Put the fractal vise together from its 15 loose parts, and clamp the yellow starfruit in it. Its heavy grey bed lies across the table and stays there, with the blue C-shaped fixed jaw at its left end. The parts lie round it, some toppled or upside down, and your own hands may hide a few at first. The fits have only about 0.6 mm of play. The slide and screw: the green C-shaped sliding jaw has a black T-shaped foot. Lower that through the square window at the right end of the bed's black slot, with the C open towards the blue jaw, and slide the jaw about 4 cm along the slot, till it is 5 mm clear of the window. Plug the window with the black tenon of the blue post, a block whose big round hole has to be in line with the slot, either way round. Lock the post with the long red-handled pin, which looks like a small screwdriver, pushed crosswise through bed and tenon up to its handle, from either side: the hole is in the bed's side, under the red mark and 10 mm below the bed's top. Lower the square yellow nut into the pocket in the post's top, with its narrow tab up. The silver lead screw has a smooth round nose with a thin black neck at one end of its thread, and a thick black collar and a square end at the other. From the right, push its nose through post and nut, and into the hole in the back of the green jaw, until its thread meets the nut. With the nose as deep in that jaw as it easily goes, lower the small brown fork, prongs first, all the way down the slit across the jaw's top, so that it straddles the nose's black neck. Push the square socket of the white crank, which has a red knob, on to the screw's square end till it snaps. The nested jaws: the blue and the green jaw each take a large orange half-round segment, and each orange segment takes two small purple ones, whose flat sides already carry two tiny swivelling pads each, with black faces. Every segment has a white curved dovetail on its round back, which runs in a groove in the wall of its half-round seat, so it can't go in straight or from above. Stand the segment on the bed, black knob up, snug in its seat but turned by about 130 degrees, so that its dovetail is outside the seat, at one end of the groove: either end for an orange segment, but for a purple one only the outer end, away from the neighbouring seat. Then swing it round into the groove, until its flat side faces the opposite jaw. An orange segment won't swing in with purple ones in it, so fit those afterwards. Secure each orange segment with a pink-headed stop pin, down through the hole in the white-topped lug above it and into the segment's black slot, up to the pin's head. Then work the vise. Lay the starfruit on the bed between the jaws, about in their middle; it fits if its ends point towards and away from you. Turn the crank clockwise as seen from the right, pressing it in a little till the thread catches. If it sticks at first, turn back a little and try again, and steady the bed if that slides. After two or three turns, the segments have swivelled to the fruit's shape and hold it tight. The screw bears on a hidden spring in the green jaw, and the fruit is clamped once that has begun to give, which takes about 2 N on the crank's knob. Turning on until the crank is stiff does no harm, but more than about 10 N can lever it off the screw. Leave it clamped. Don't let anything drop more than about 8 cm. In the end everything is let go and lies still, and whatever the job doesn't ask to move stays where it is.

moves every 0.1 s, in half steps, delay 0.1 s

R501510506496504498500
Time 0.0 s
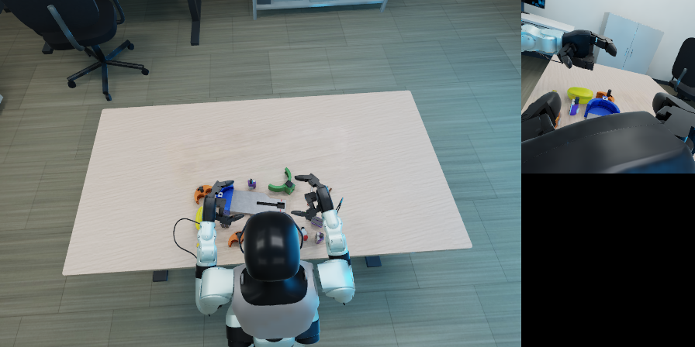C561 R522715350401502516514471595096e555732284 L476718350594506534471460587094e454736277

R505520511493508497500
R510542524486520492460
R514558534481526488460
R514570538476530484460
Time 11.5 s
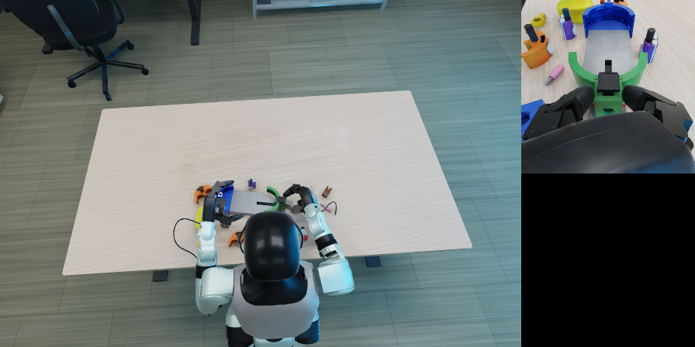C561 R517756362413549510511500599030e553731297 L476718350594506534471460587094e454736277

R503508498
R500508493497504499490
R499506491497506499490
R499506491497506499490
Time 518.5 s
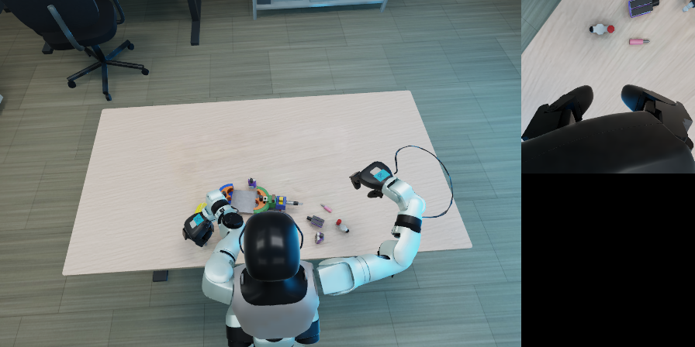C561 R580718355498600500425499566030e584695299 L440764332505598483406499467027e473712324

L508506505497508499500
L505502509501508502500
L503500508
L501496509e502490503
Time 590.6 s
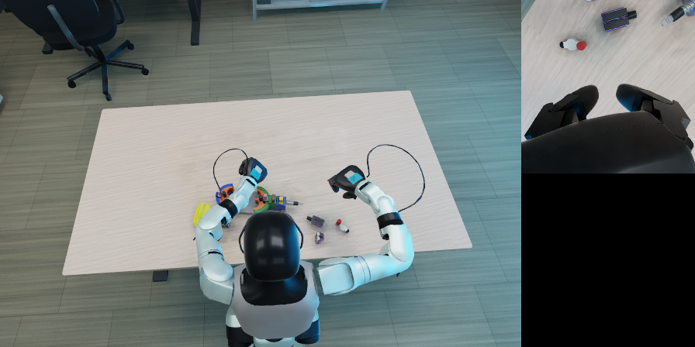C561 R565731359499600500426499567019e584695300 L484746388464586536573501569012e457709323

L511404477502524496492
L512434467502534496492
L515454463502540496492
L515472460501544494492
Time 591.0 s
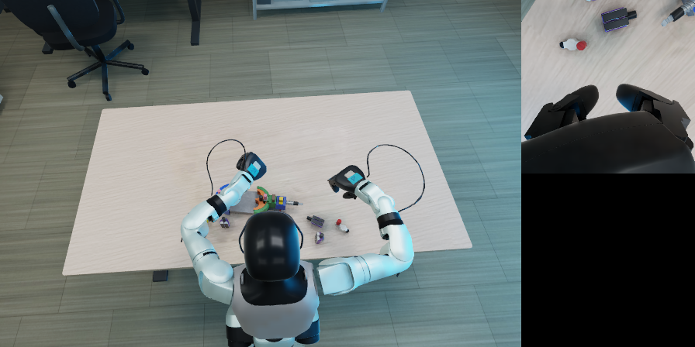C561 R565731359499600500426499567019e584695300 L484733384469586541582502557012e447702322

L514482458501546494492
L517488455501548494492
L513488457504546495492
L513488457503544493492
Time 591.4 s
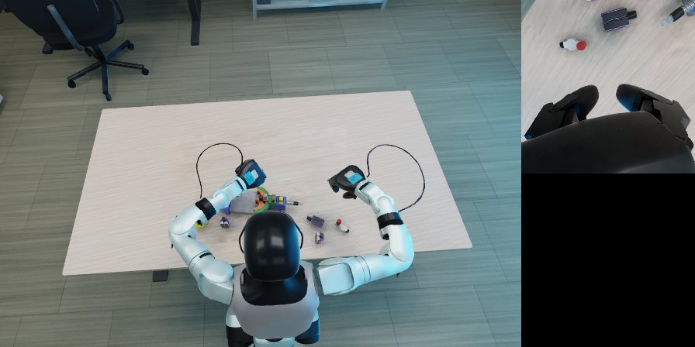C561 R565731359499600500426499567019e584695300 L485731376481586547594502534012e440699318

L511490458502544496492
L508498460502542496492
L506504464502540496492
L505518474502530496492
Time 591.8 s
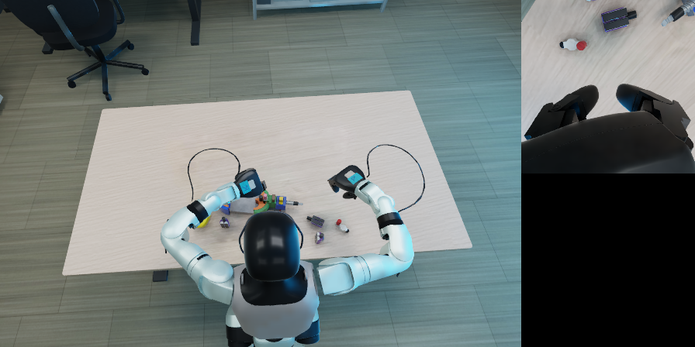C561 R565731359499600500426499567019e584695300 L486732368495587549600500509012e436697315

L504528483503520498492
L502528492503512498492
L502522496503510498492
L502512499503506498492
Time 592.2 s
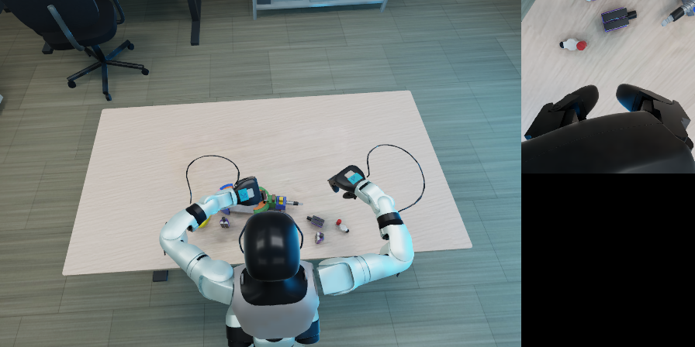C561 R565731359499600500426499567020e584695300 L487737364502587549600500496012e436699314

L504510502504504495492
L502508503e502518496
L501508506
L501504509
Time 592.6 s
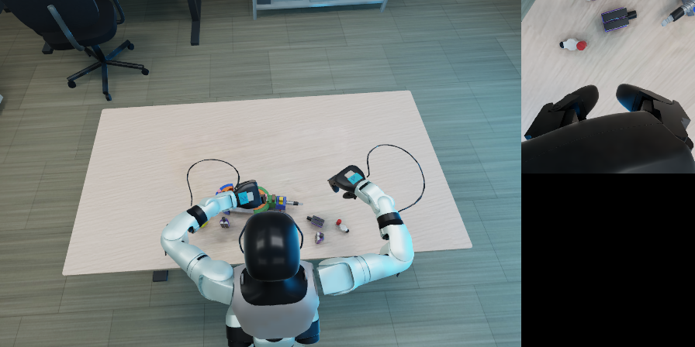C561 R565731359499600500426499567020e584695300 L487742363503587548600500494012e436700314

L504502510505500497492
L503500508
L501494506
L501492506
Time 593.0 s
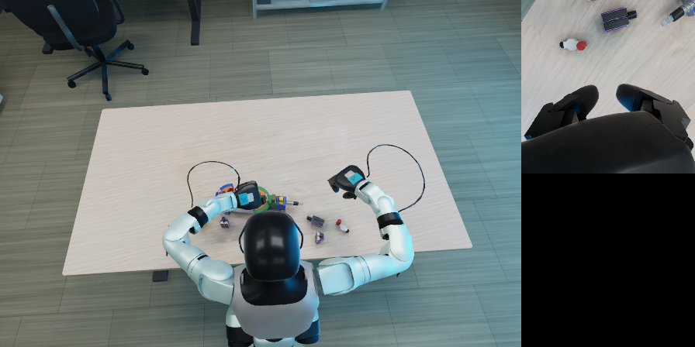C561 R565731359499600500426499567020e584695300 L487743363503587549600500493012e436702314

L503492505
L501492506
L501492506
L501492506
L502494503
L501496502
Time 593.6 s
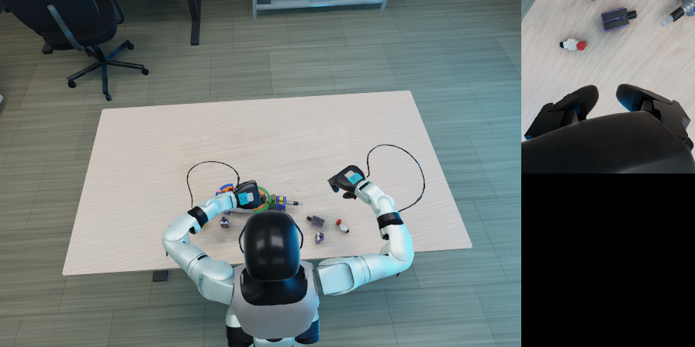C561 R565731359499600500426499567020e584695300 L487743364504587550600499494012e436702314

hold
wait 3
L499498498500496500492
L497498499502490499492
L496498500502486499492
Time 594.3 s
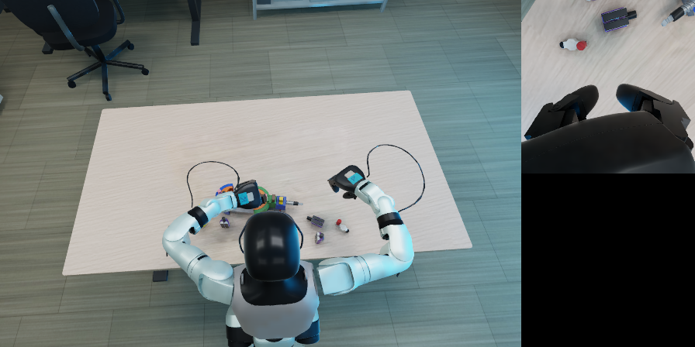C561 R565731359499600500426499567020e584695300 L487742364504586551600499494012e436703313

L494496501502486499492
L496496500501488497492
L497498499499492498492
hold
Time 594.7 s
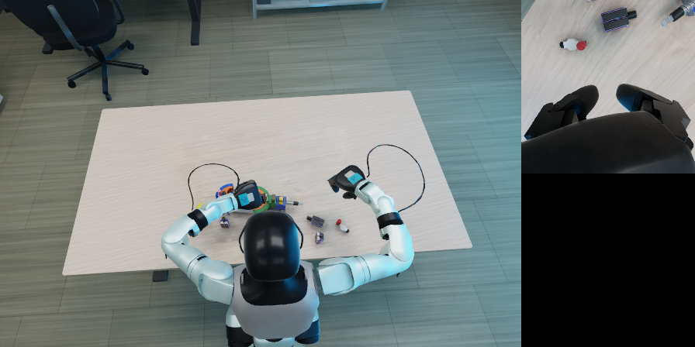C561 R565731359499600500426499567020e584695300 L487742364501586552600498501012e435703312

hold
hold
L498504501
L497510502
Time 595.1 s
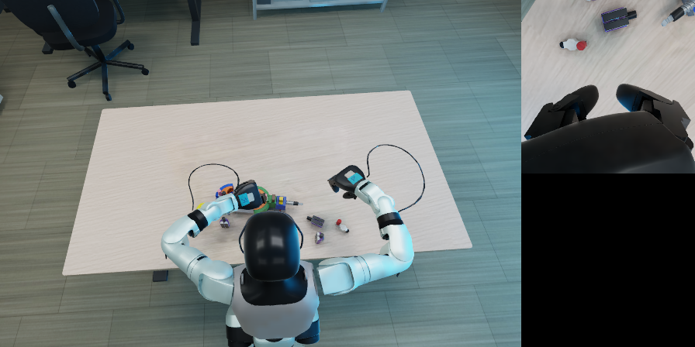C561 R565731359499600500426499567020e584695300 L486742364501586552600498502012e435703312

L497516502
L498518501
L500516500
L500516500
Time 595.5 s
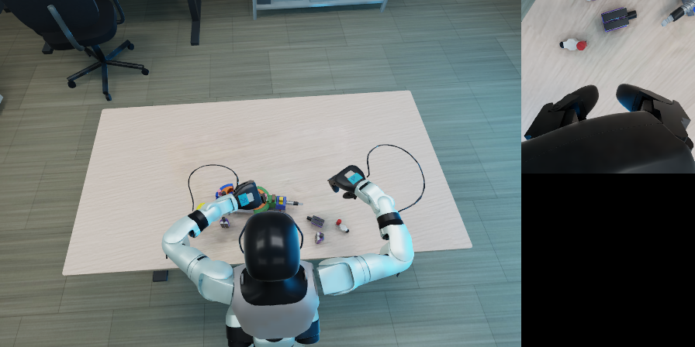C561 R565731359499600500426499567020e584695300 L486744364501586551600497503012e436704312

L500518500
L500518500
L500518500
L502518499
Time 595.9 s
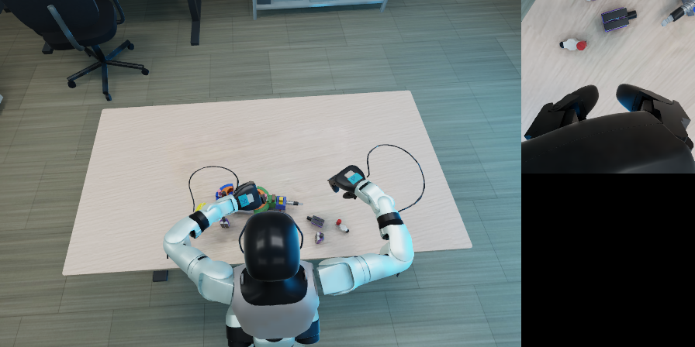C561 R565731359499600500426499567020e584695300 L486746364501586551600497503012e436705312

L501514497
L501516497
L499518498
L499518498
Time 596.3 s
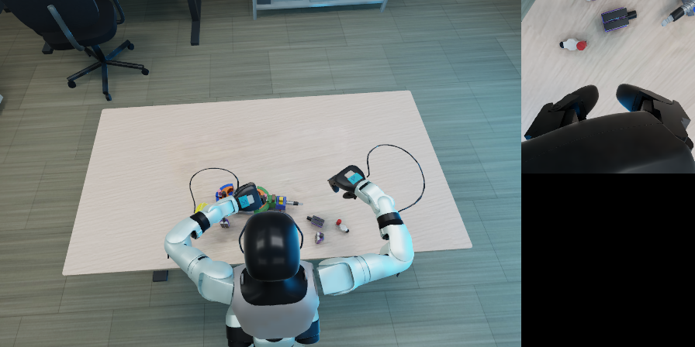C561 R565731359499600500426499567020e584695300 L486748364501586551600497503012e437706312

L500518500
L502518499
L502518499
L501514497
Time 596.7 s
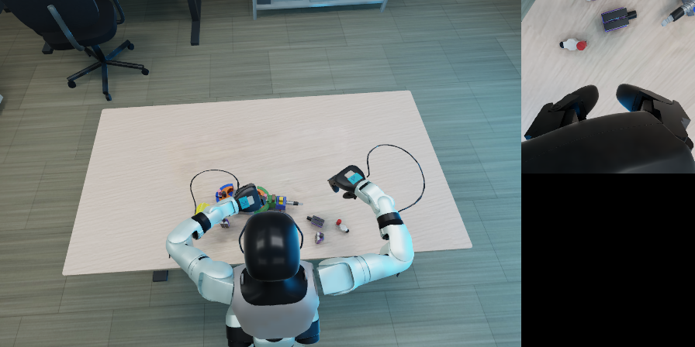C561 R565731359499600500426499567020e584695300 L486751364501586551600497503012e438708312

L501510497
L501508497
L501506497
L501504497
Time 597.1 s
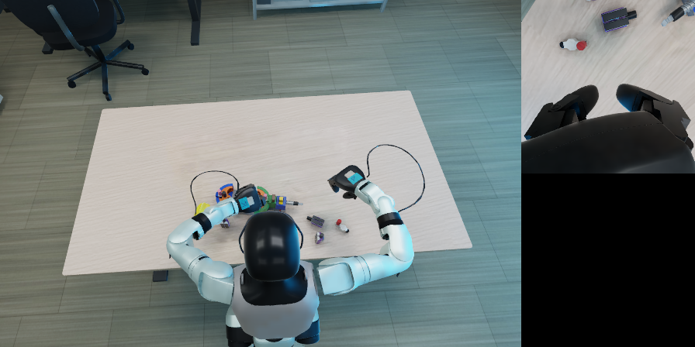C561 R565731359499600500426499567020e584695300 L486751364500586551600497504012e438708312

L502504496
L501504497
hold
hold
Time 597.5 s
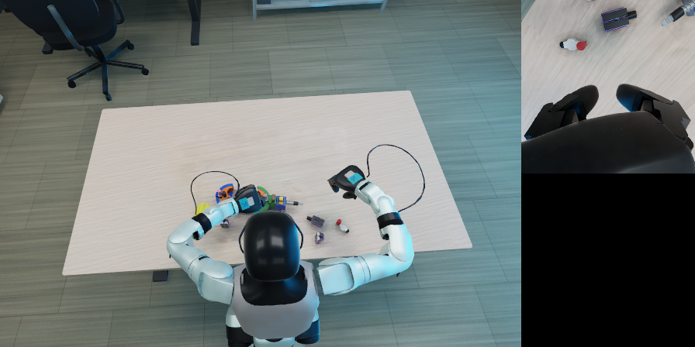C561 R565731359499600500426499567020e584695300 L486752364500586551600498503012e438708312

hold
L500500500501498502518
L500500500501498502518
L500500500501498502514
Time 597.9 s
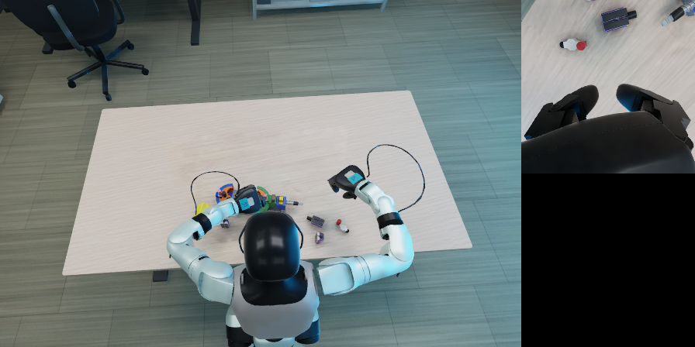C561 R565731359499600500426499567020e584695300 L486752364500586551600498503013e438708312

L500500500500500500509
L502500499500500500508
L500500500500500500507
L500500500500500500506
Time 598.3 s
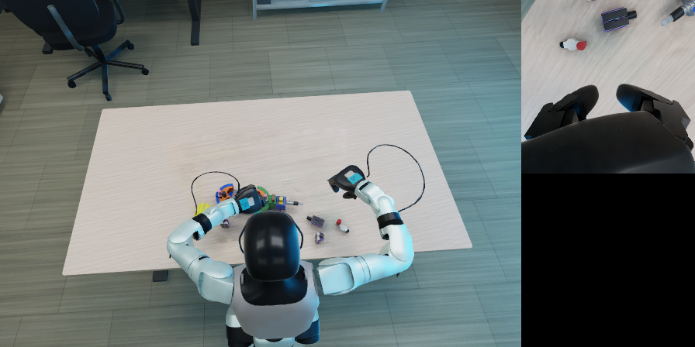C561 R565731359499600500426499567020e584695300 L486752364500586552600498503018e438708312

L500500500500500500505
L500500500500500500505
L500500500500500500505
L500500500500500500505
L500500500500500500505
L500494496500500500505
L500488493500500500505
L500472486500500500505
L498460482499498498505
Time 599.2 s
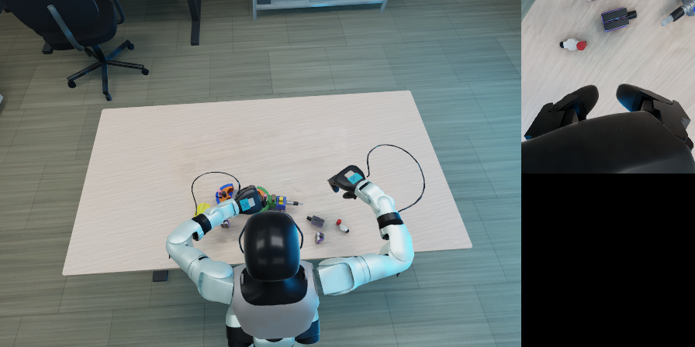C561 R565731359499600500426499567020e584695300 L486751363500586552600499503019e437708312

L497456483492490495505
L502456487489484490505
L500468493484476489539
L499478498482472485539
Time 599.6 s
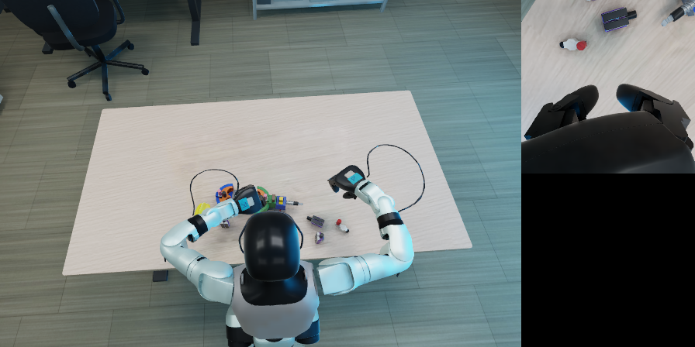C561 R565731359499600500426499567020e584695300 L486745360498588548600497509022e434705310

L494490499477468486532
L493492500476464484520
L494494499476464484514
L496496498475464482510
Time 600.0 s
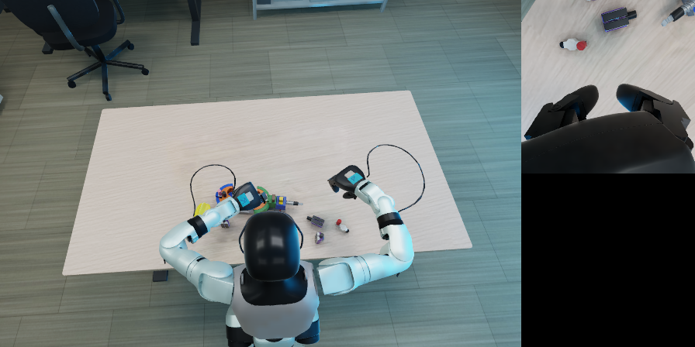C561 R565731359499600500426499567020e584695300 L485743360497593536596493528049e434706309

L497494499475464482508
L496494500475464482507
L496494500476464484506
L494498499474464485505
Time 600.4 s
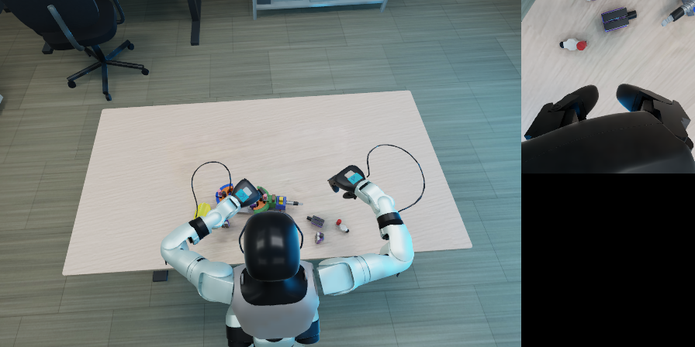C561 R565731359499600500426499567020e584695300 L484743359499598521587490549053e434707309

L494496499476464484505
L494496499476462484505
L493498497476464484505
L494496499476464484505
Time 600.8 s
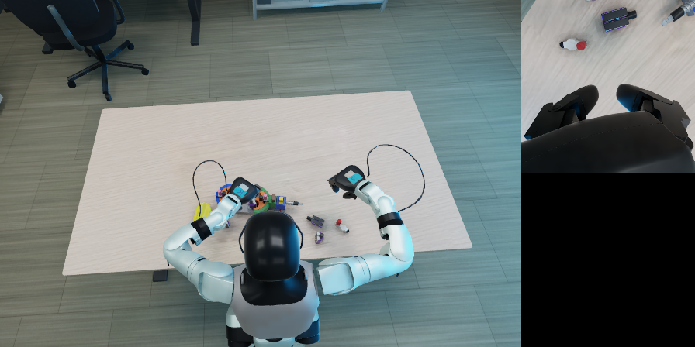C561 R565731359499600500426499567020e584695300 L483743359504600506573492568053e436709309

L493498500476464484505
L494498499477466486505
L493498500477464486505
L492498498475464487505e514518503
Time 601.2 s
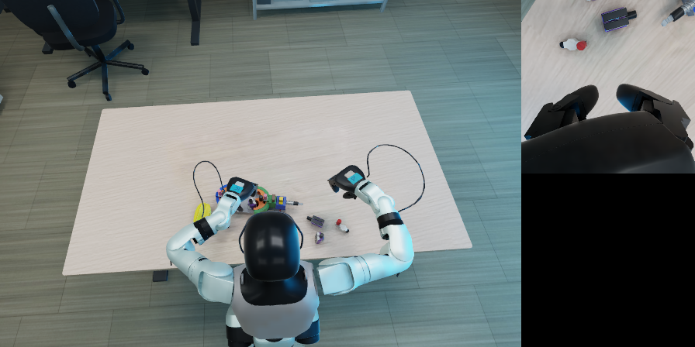C561 R565731359499600500426499567020e584695300 L482743358513599493557498582053e437711310

L493498500474464485505e517518504
L491496501477464486505
L488496503478462488505
L489498502477462486505
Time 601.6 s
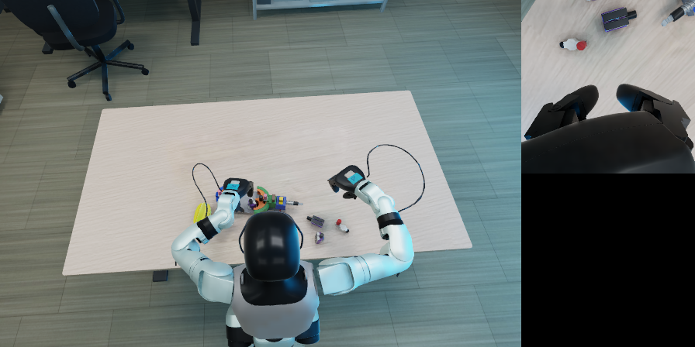C561 R565731359499600500426499567020e584695300 L481743358524595482538508592053e440714311

L493498500477464486505
L491498501477464486505
L493498500477464486505
L493500500475464487505
